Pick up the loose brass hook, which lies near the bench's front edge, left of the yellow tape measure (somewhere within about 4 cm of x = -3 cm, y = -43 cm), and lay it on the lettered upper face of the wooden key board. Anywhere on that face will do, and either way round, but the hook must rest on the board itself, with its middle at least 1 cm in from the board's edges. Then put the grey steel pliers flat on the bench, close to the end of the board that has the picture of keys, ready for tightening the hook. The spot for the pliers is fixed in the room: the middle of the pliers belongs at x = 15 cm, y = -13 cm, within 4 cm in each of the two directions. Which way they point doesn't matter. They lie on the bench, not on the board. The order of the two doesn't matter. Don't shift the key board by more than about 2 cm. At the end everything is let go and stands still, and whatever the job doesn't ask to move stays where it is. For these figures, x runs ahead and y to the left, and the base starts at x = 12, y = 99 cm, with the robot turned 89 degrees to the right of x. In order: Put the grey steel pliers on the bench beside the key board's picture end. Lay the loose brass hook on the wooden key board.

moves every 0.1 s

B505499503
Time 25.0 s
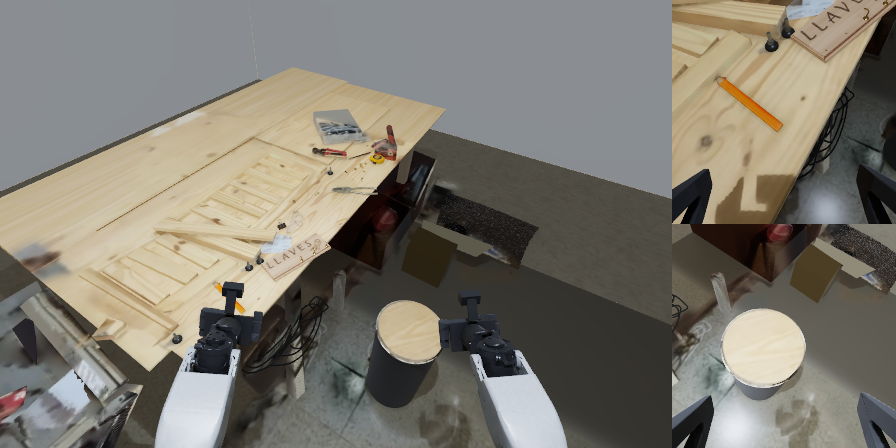C544 R586690362506564577599486505089e582656212 L445685362493561579599513499089e453656210 E500542

B509497507
B514496511
B517495512
B519494513
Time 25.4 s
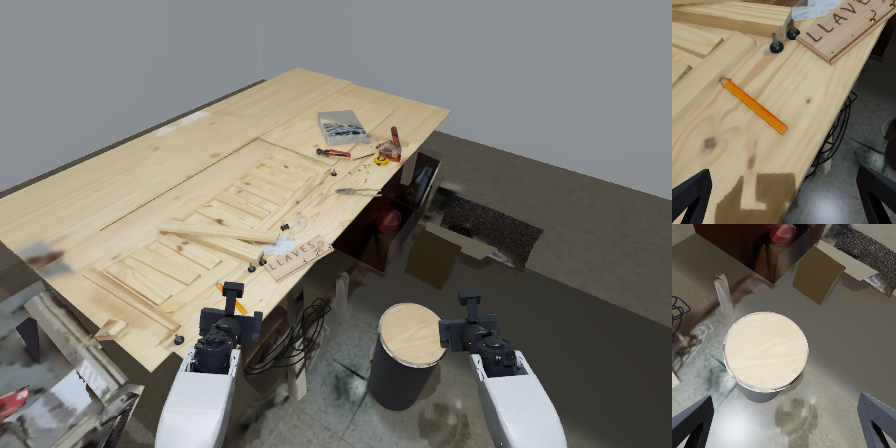C544 R586690362506564576599486505089e582656212 L445685362493561579599513499089e453656210 E500542

B519494513
B519493512
B519493512
B519493512
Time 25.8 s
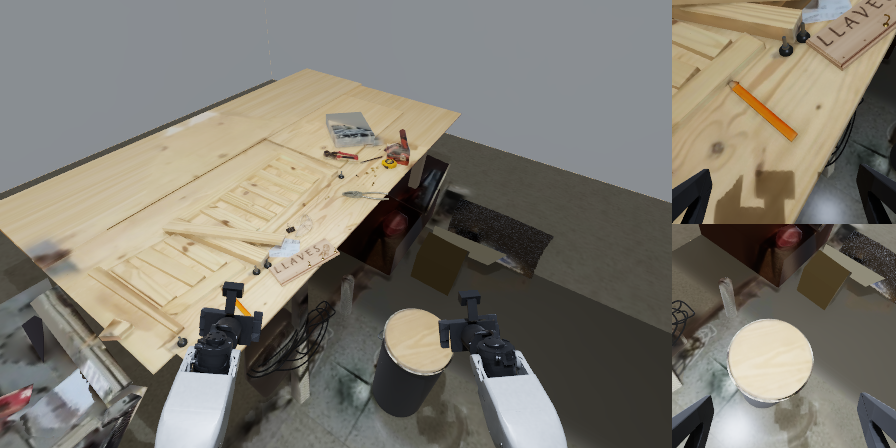C544 R586690362506564576599486505089e582656212 L445685362493561579599513499089e453656210 E500542

B519494513
B519494513
B519494513
B520494513
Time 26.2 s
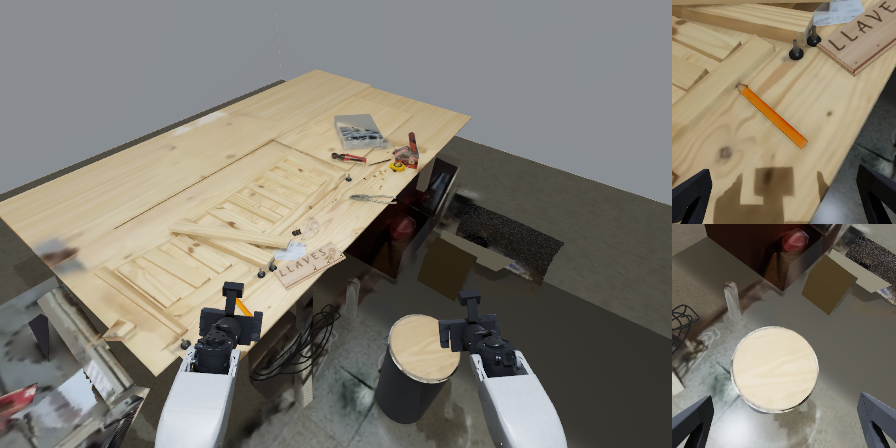C544 R586690362506564576599486505089e582656212 L445685362493561579599513499089e453656210 E500542

B520493512
B520493512
B519493512
B519493512
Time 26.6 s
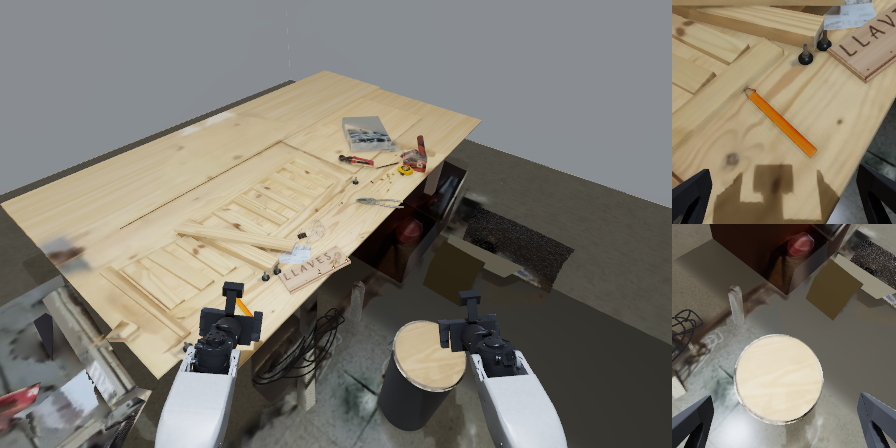C544 R586690362506564576599486505089e582656212 L445685362493561579599513499089e453656210 E500542

B519494513
B519494513
B519494513
B519493512
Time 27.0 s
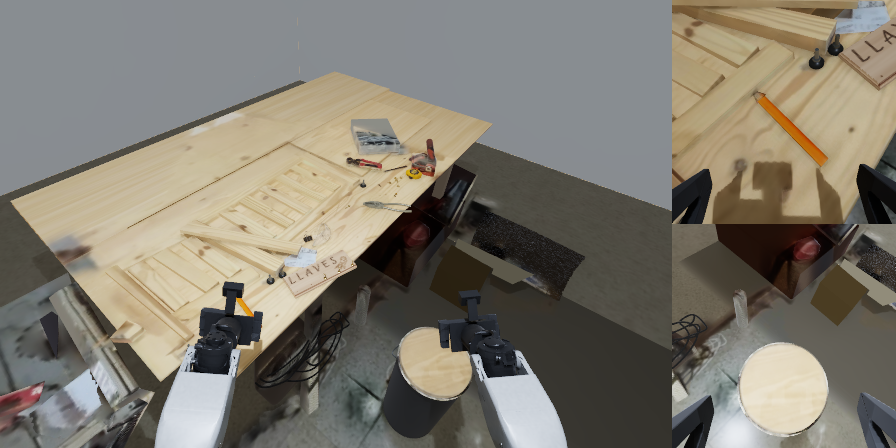C544 R586690362506564576599486505089e582656212 L445685362493561579599513499089e453656210 E500542

B519493512
B519493513
B519493513
B519494513
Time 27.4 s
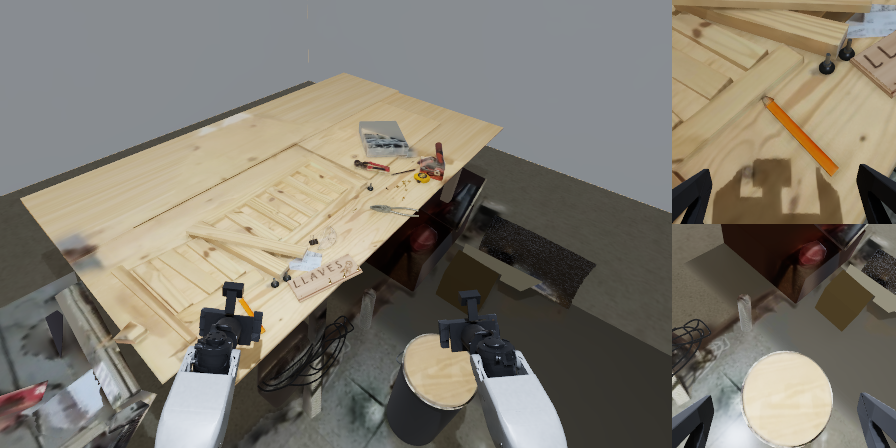C544 R586690362506564576599486505089e582656212 L445685362493561579599513499089e453656210 E500542

B519494512
B519494512
B519493512
B519493512
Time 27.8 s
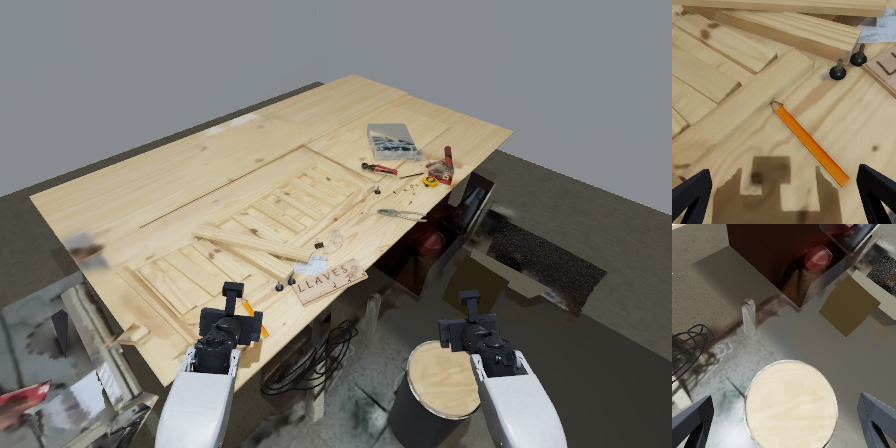C544 R586690362506564576599486505089e582656212 L445685362493561579599513499089e453656210 E500542

B519493513
B519493513
B519494513
B519494513
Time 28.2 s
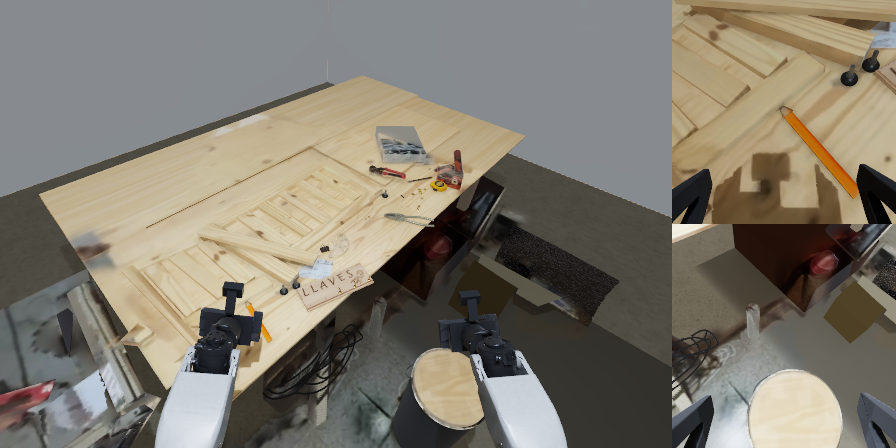C544 R586690362506564576599486505089e582656212 L445685362493561579599513499089e453656210 E500542

B519494512
B519493512
B519493512
B519493513
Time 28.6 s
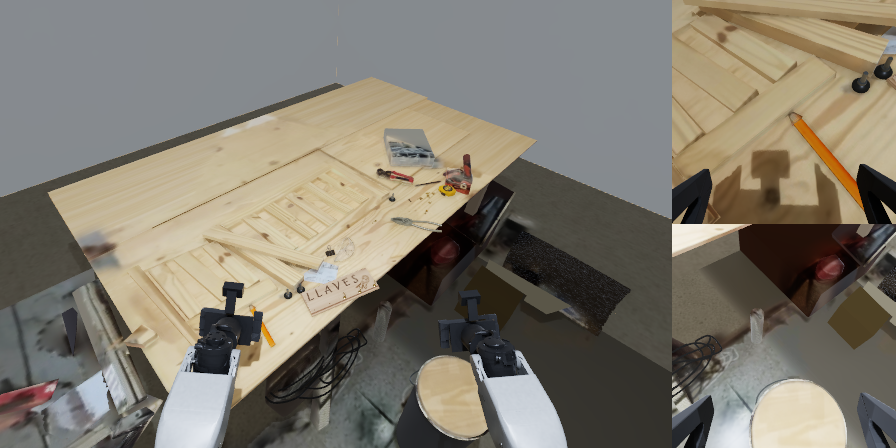C544 R586690362506564576599486505089e582656212 L445685362493561579599513499089e453656210 E500542

B519493513
B519493513
B519493513
B519493512
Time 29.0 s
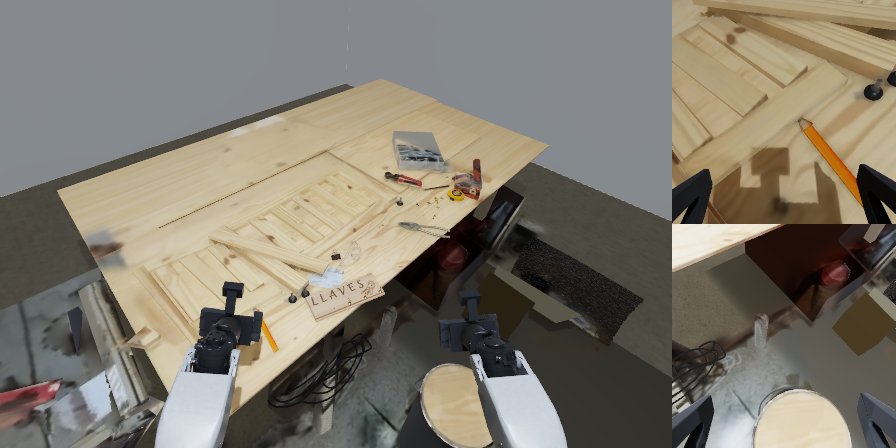C544 R586690362506564576599486505089e582656212 L445685362493561579599513499089e453656210 E500542

B518493512
B518494512
B518494513
B519494513
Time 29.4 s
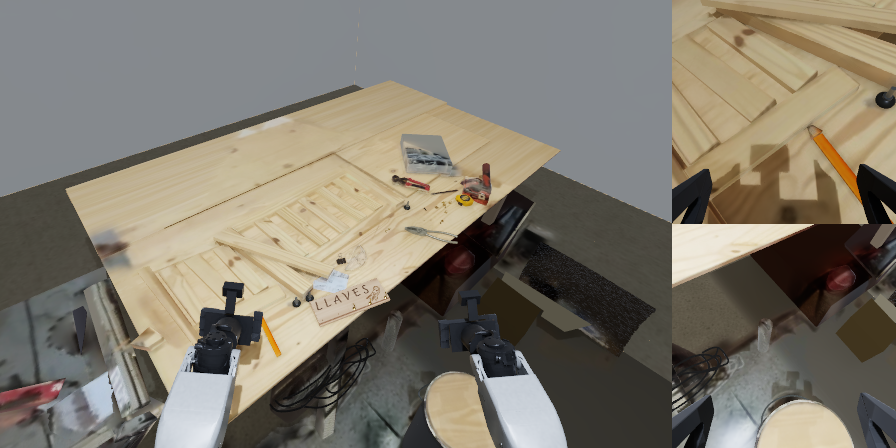C544 R586690362506564576599486505089e582656212 L445685362493561579599513499089e453656210 E500542

B519493513
B519493513
B519493512
B519493512
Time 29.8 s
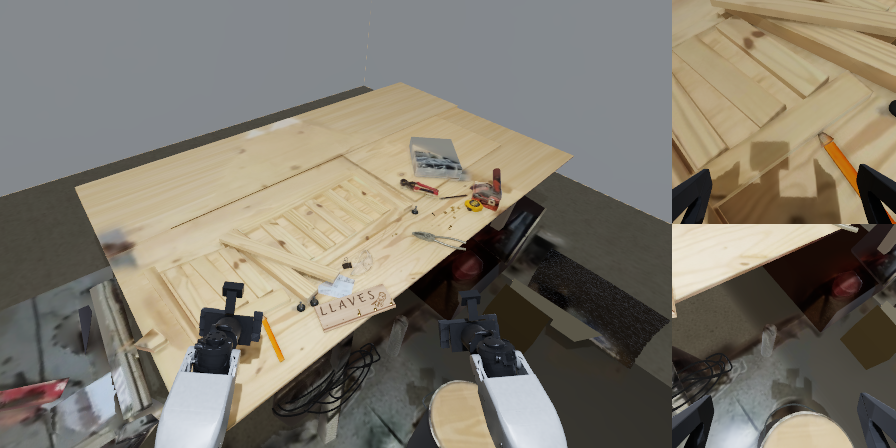C544 R586690362506564576599486505089e582656212 L445685362493561579599513499089e453656210 E500542

B519494512
B519494512
B519494513
B519494513
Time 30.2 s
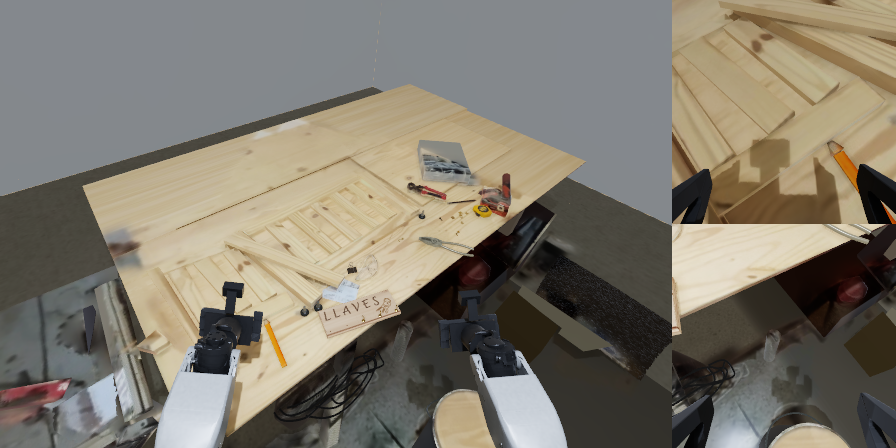C544 R586690362506564576599486505089e582656212 L445685362493561579599513499089e453656210 E500542

B519494513
B519494513
B519494512
B519494512
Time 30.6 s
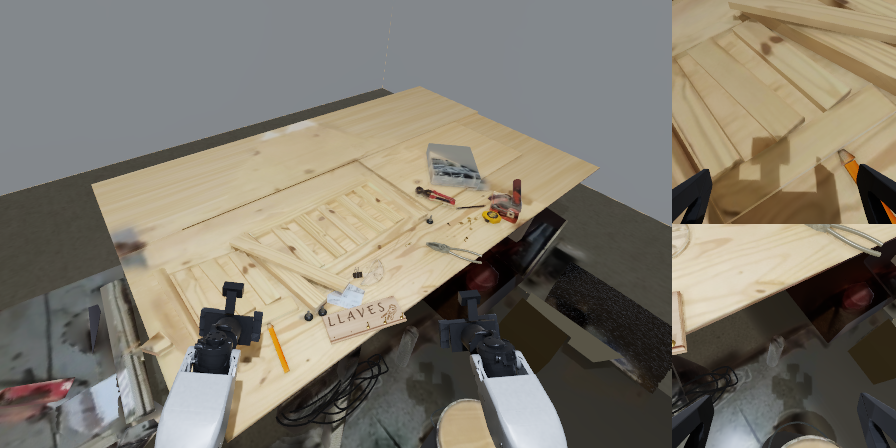C544 R586690362506564576599486505089e582656212 L445685362493561579599513499089e453656210 E500542

B519495512
B519495512
B520495513
B520495513
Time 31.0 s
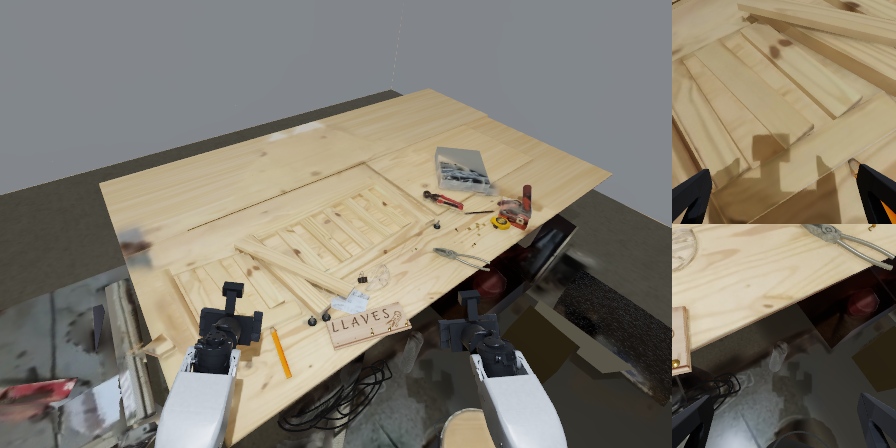C544 R586690362506564576599486505089e582656212 L445685362493561579599513499089e453656210 E500542

B520495513
B520495512
B519495512
B519495512
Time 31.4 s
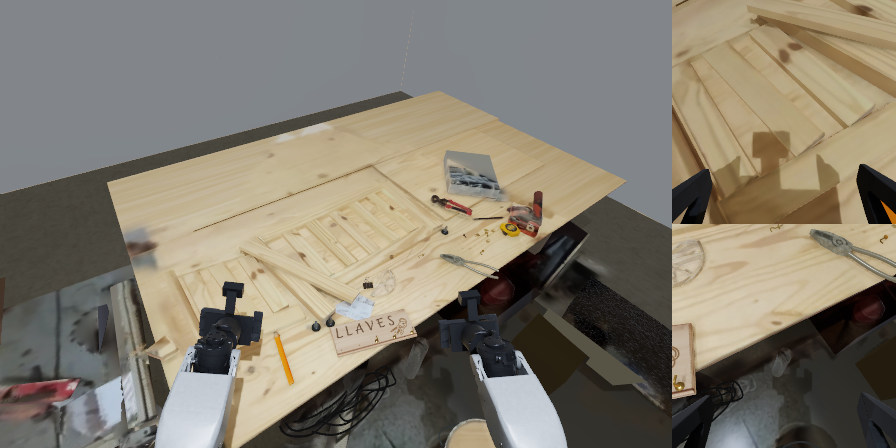C544 R586690362506564576599486505089e582656212 L445685362493561579599513499089e453656210 E500542

B519495513
B519495513
B520496512
B520496512
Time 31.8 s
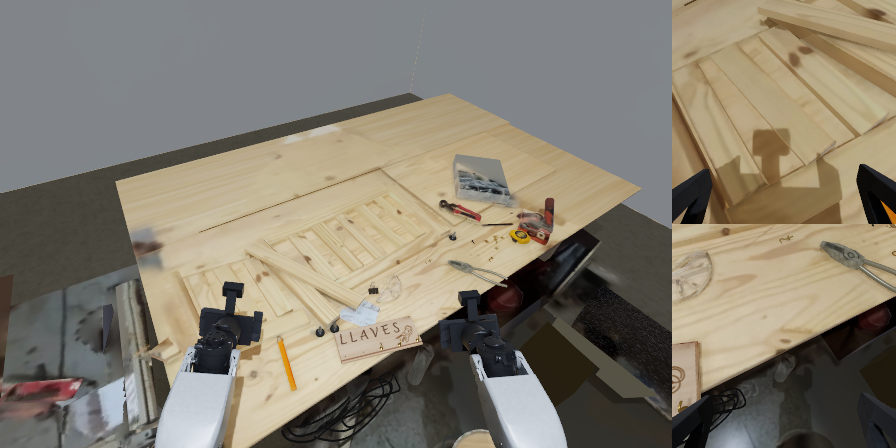C544 R586690362506564576599486505089e582656212 L445685362493561579599513499089e453656210 E500542

B520496512
B520495513
B519495513
B519495513
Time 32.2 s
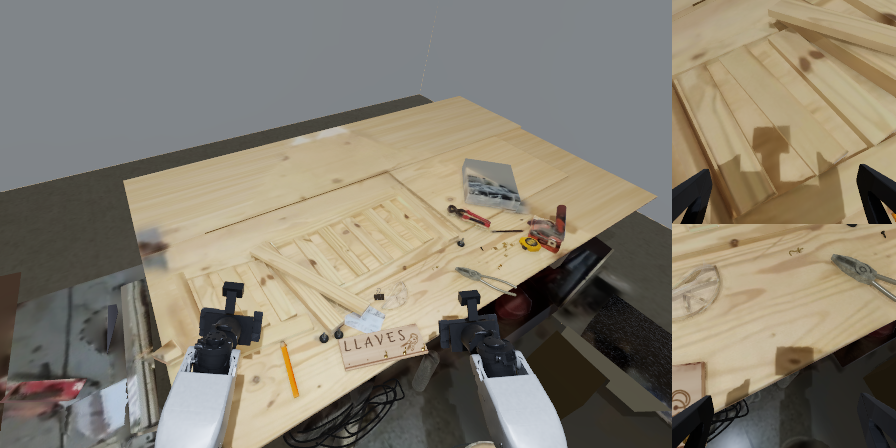C544 R586690362506564576599486505089e582656212 L445685362493561579599513499089e453656210 E500542

B519495512
B519495512
B520495512
B520495513
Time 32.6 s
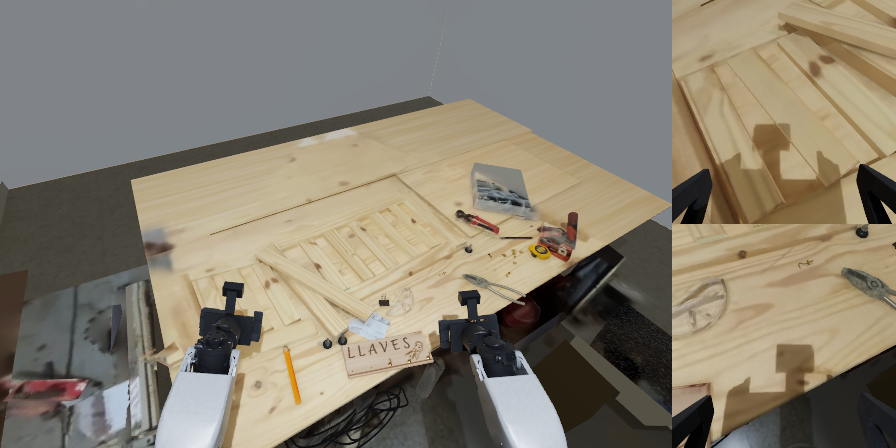C544 R586690362506564576599486505089e582656212 L445685362493561579599513499089e453656210 E500542

B520495513
B520495513
B519495513
B519495512
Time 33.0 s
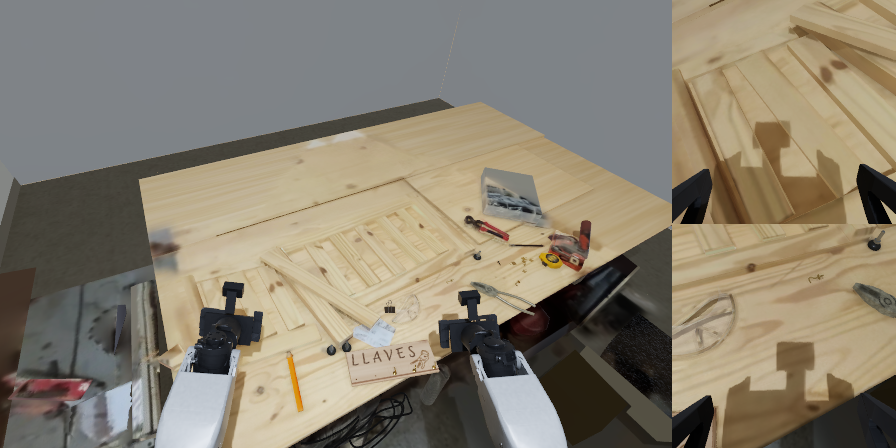C544 R586690362506564576599486505089e582656212 L445685362493561579599513499089e453656210 E500542

B519495512
B519495512
B520495512
B520495513
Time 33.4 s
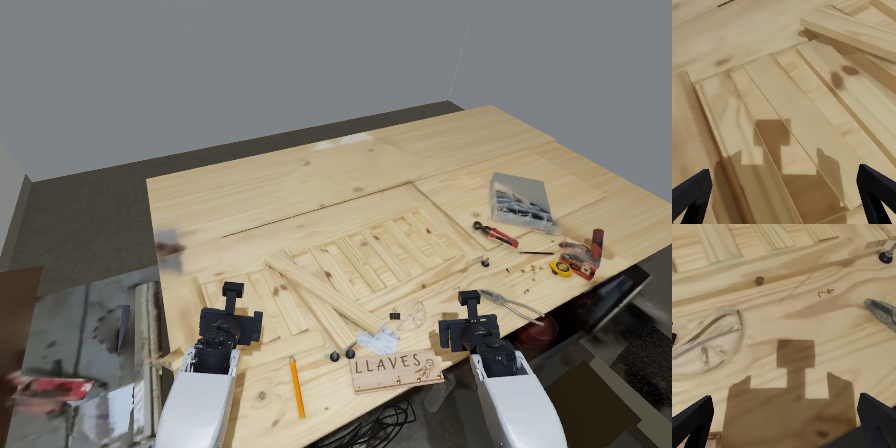C544 R586690362506564576599486505089e582656212 L445685362493561579599513499089e453656210 E500542

B520495513
B520495513
B520495513
B519495512
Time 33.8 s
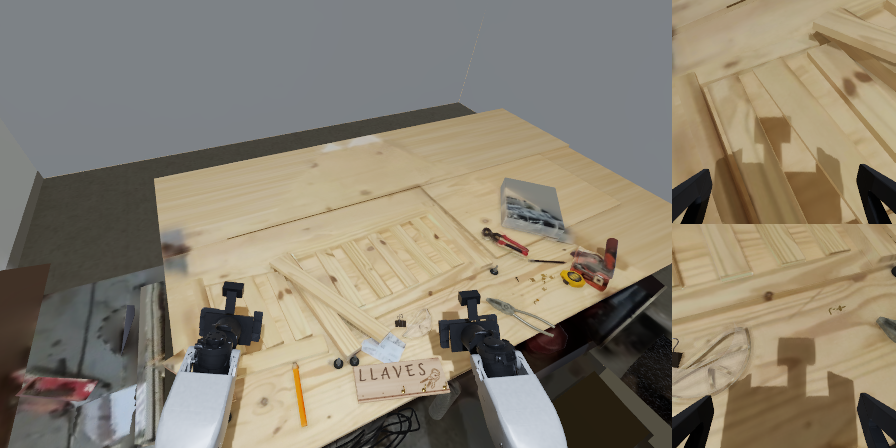C544 R586690362506564576599486505089e582656212 L445685362493561579599513499089e453656210 E500542

B519495512
B519495512
B519495513
B520495513
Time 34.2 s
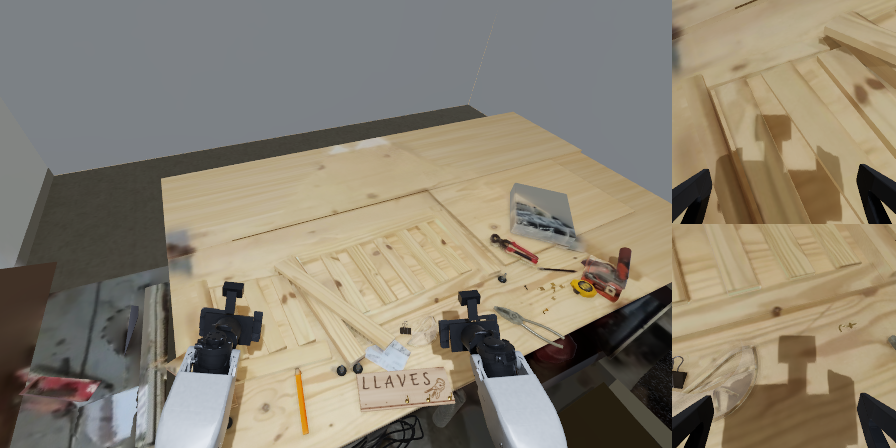C544 R586690362506564576599486505089e582656212 L445685362493561579599513499089e453656210 E500542

B520495513
B520494513
B520494512
B520494512
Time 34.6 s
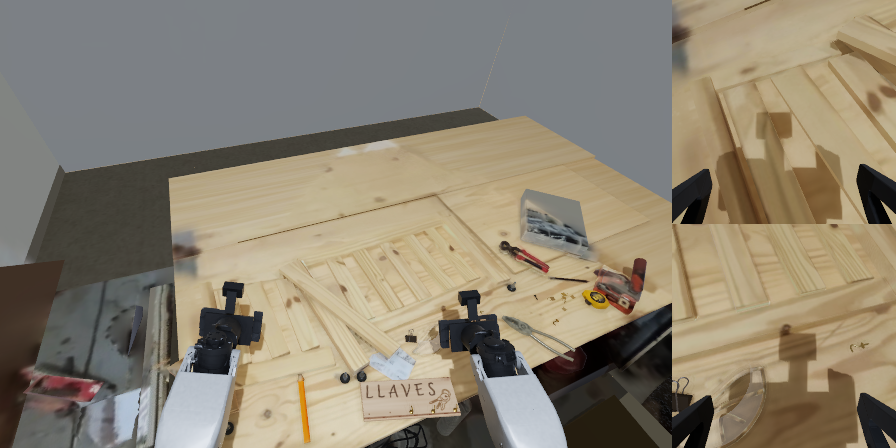C544 R586690362506564576599486505089e582656212 L445685362493561579599513499089e453656210 E500542

B520495512
B519495513
B519495513
B519495513
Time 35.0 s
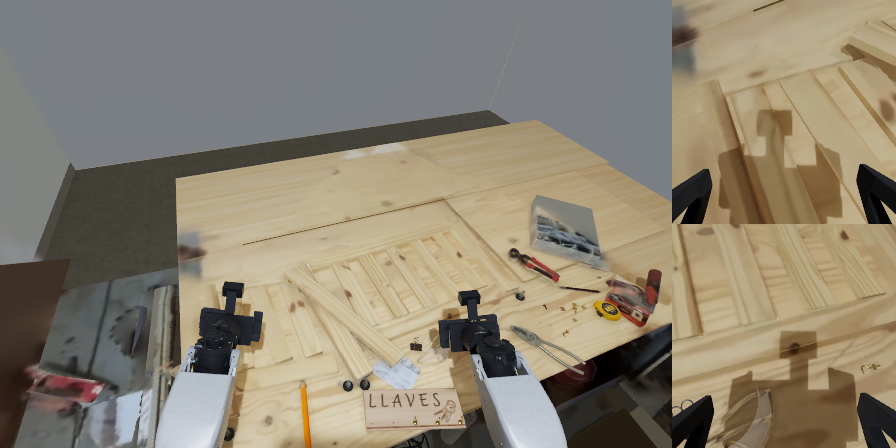C544 R586690362506564576599486505089e582656212 L445685362493561579599513499089e453656210 E500542

B519495512
B520495512
B520495512
B520495513
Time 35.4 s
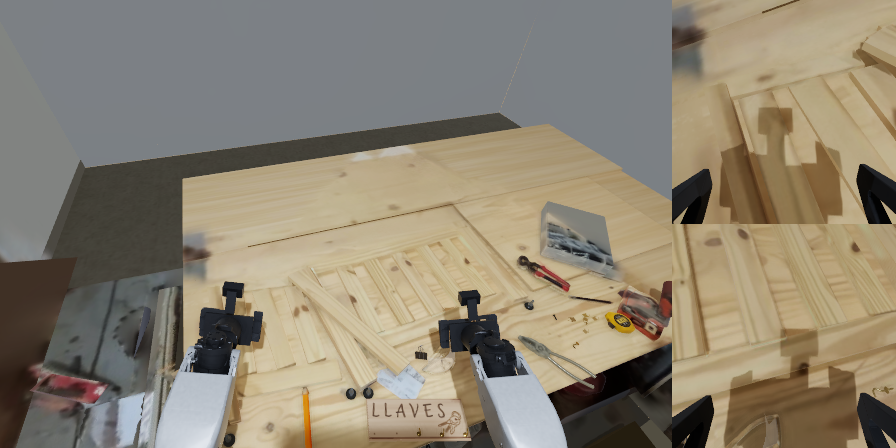C544 R586690362506564576599486505089e582656212 L445685362493561579599513499089e453656210 E500542

B520495513
B520494513
B519494512
B519494512
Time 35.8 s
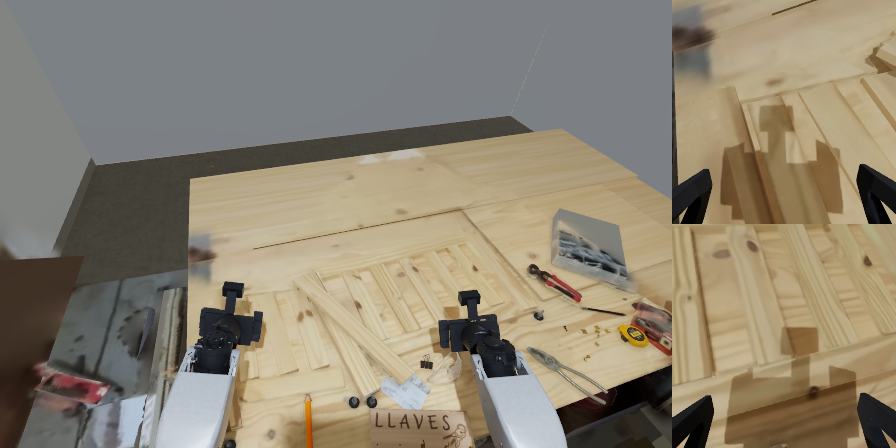C544 R586690362506564576599486505089e582656212 L445685362493561579599513499089e453656210 E500542

B519495512
B520495513
B520495513
B515496509
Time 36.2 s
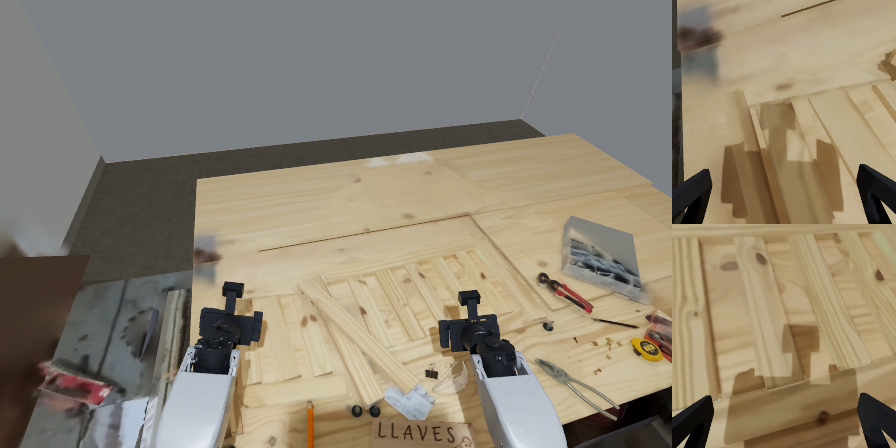C544 R586690362506564576599486505089e582656212 L445685362493561579599513499089e453656210 E500542

B510497505
B506499502
hold
hold
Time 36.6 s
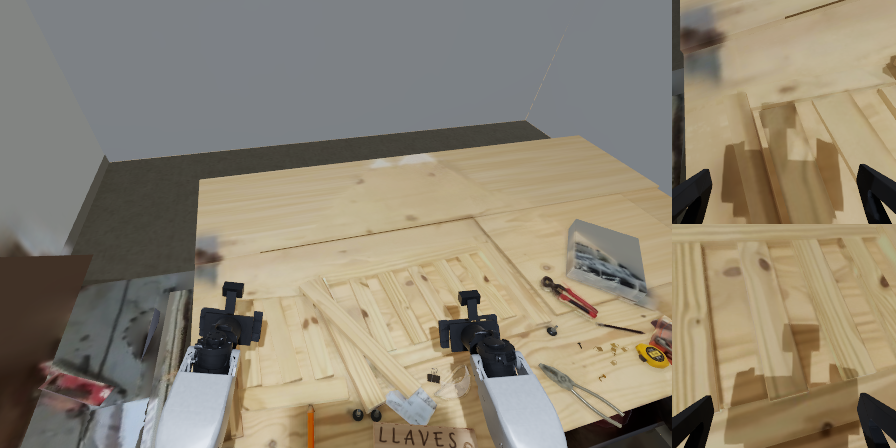C544 R586690362506564576599486505089e583656212 L445685362493561579599513499089e453656210 E500542

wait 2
R512501495496497499500
R523502490492494498500
R549501482487489495495
R568500477483486493495
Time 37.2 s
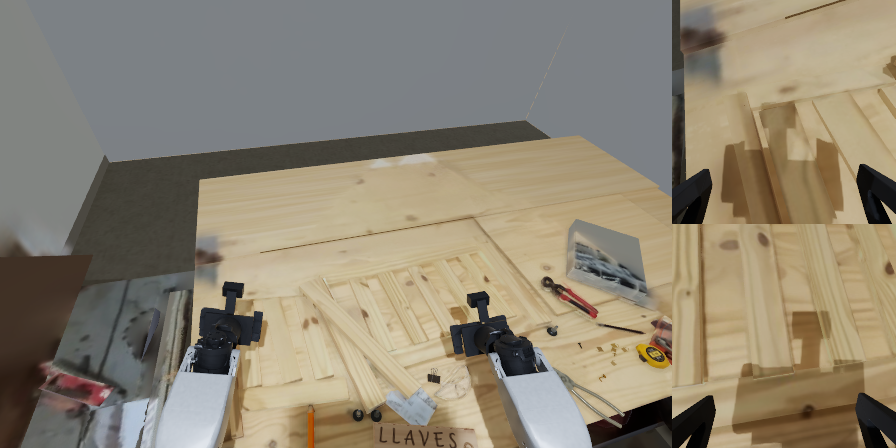C544 R593692358500572569598485515086e594654212 L445685362493561579599513499089e453656210 E500542

R579503470478482493492e609461503
R589505464474479492494e622445506
R600509459470476491491e632429511
R613513452465473490494e639413518
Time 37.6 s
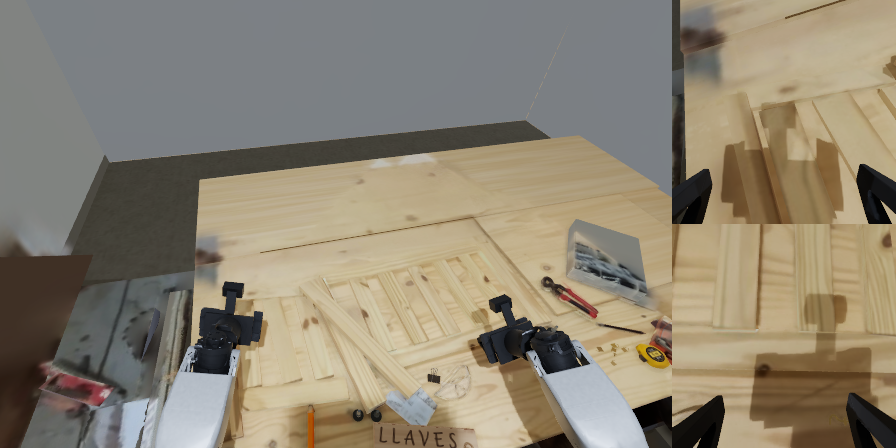C544 R607694353495581558594484531074e615646213 L445685362493561579599513499089e453656210 E500542

R626519448461471489492e638400526
R641525443458469487495e634392535
R645528443457469487492e620394542
R651533440456469486494e605399547
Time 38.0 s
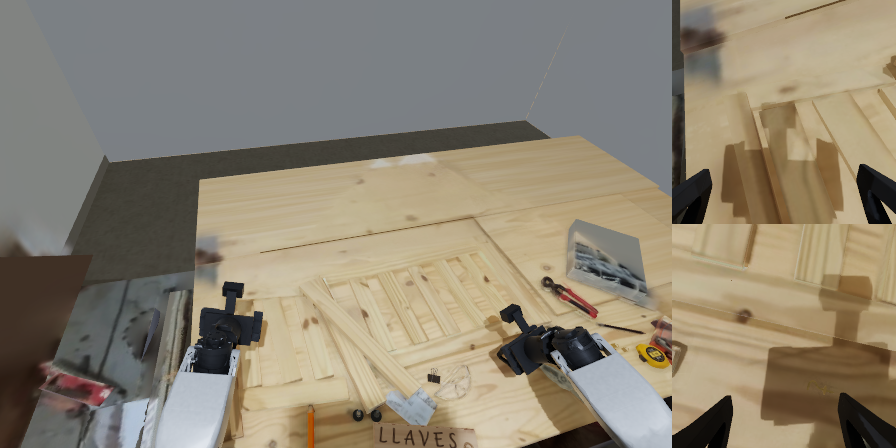C544 R617700347490590542586487550064e633635218 L445685362493561579599513499089e453656210 E500542

R648533442458471486500e587410546
R645531444460475486500e570422544
R635524450466480486500e554436538
R618514460473486488500e539450530
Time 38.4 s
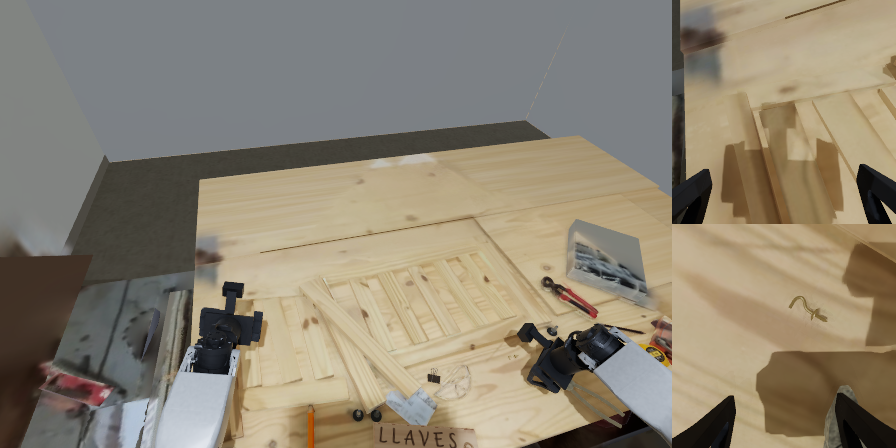C544 R638711336490599513572498570062e647622226 L445685362493561579599513499089e453656210 E500542

R588501476483493491500e525466520
R549491495494498494500e512482510
R511492505
R492501501
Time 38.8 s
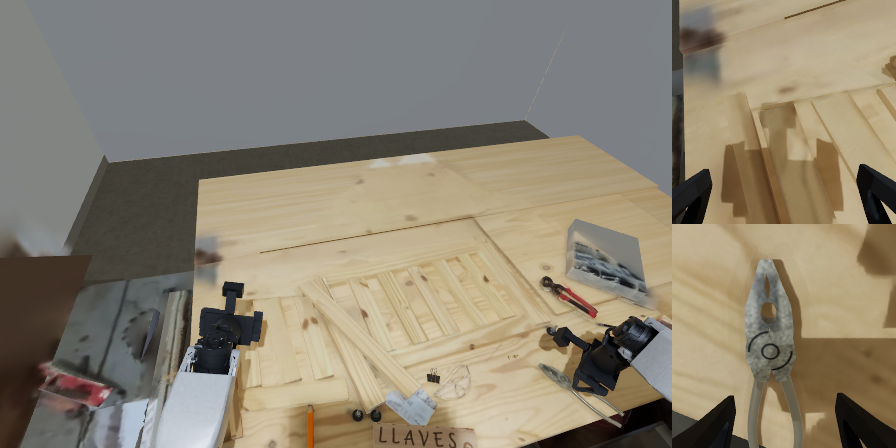C544 R658709333498600504569499572062e653614231 L445685362493561579599513499089e453656210 E500542

R493504497
R497502498
hold
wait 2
R500508498
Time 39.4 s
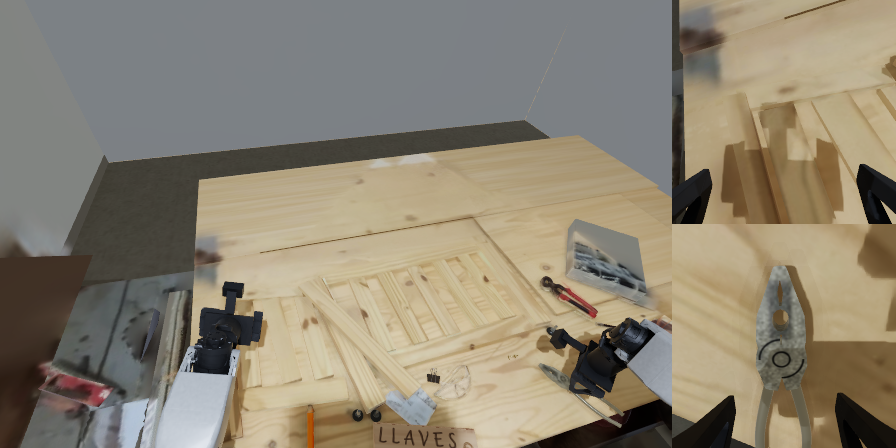C544 R657710333497600503569500573062e652615231 L445685362493561579599513499089e453656210 E500542

R500516497500499501500
R499519496
R498518497
R500512500
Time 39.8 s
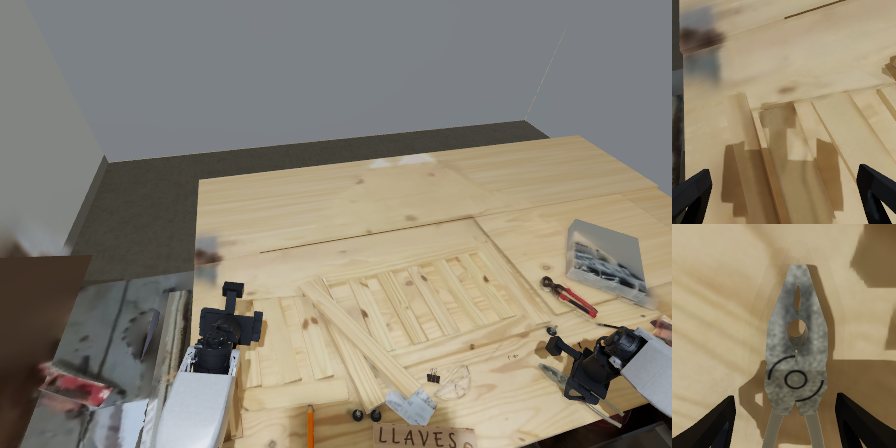C544 R656716331495600503568501573062e650617231 L445685362493561579599513499089e453656210 E500542

R502509501
R502505501
R502505502
R502505502500500499460
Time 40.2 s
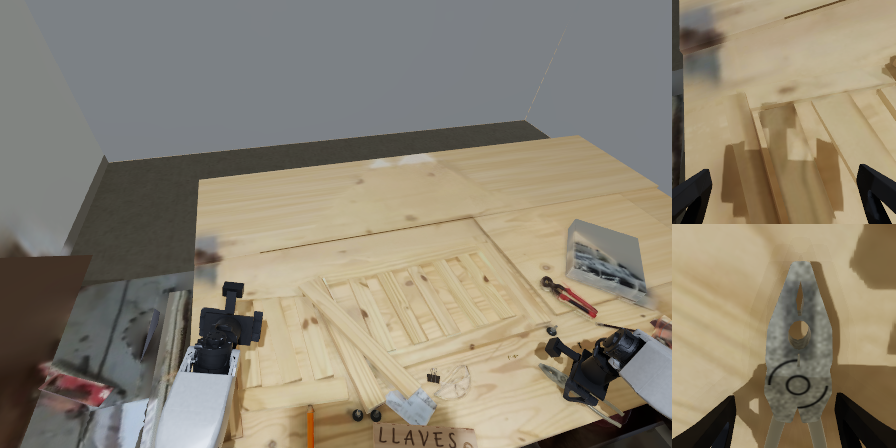C544 R656717331495600502568502573054e649618232 L445685362493561579599513499089e453656210 E500542

R502504502501499498460
R500504500500500499460
R499504498500500500469
R498504498500500500469
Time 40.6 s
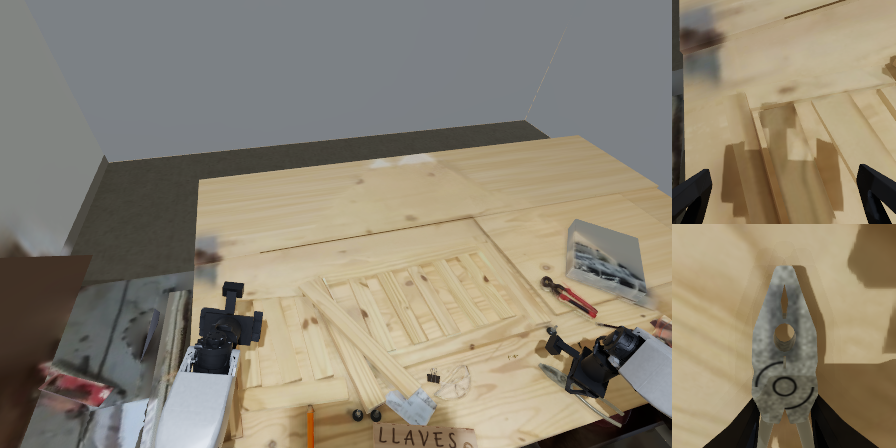C544 R657717332495600503568501573032e649618232 L445685362493561579599513499089e453656210 E500542

R499504498500500500469
R499504498
R498504498
R498504498
R499503498
R499503498
R499504498
R499504498
R499503498
R496496497
R494489496
R485477491499494500490
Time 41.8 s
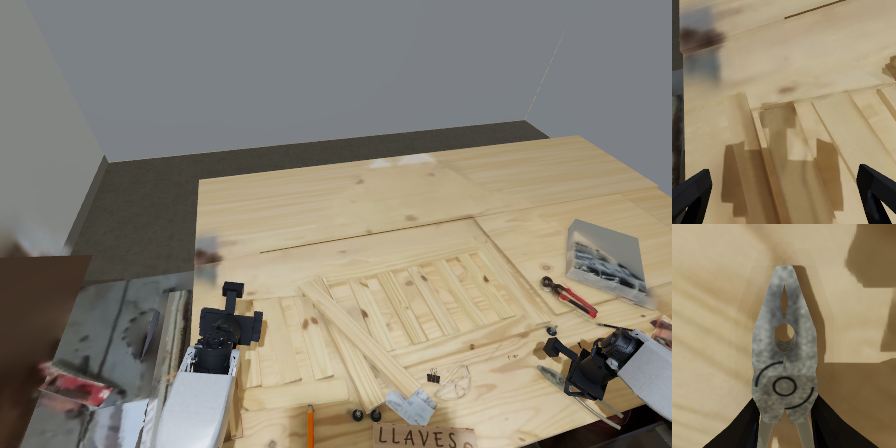C544 R654717330496600502567501575032e651617230 L445685362493561579599513499089e453656210 E500542

R477465490499488500490
R466466488501480499490
R456473486502474499490
R446486479501471499490
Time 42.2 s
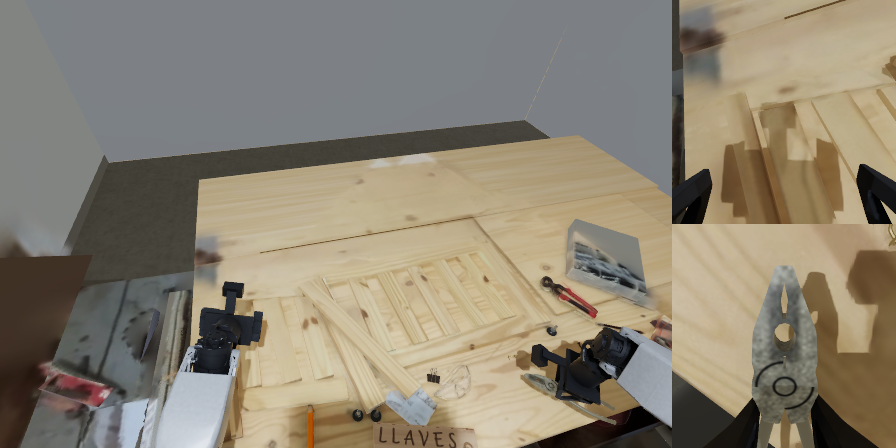C544 R638707324496600502542500591032e657610225 L445685362493561579599513499089e453656210 E500542

R440493475500472500490
R448500480500477501490
R457504486501482501490
R476507497502491499490
